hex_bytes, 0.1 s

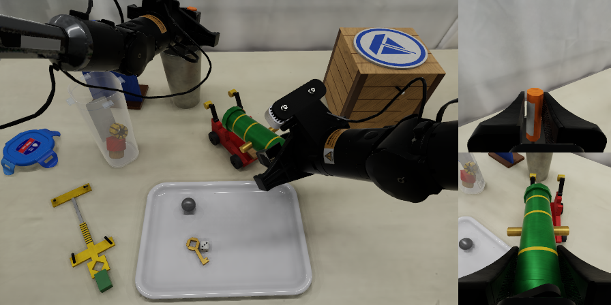R 79 379 313, -43 68 59, 79 -4 62, 42. L -67 299 564, 34 27 90, 92 9 -37, 17. Camera 484, 1 78 63, 100 -2 0

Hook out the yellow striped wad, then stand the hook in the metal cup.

81D83C87880485B837FFF7F1805800800800800FFF
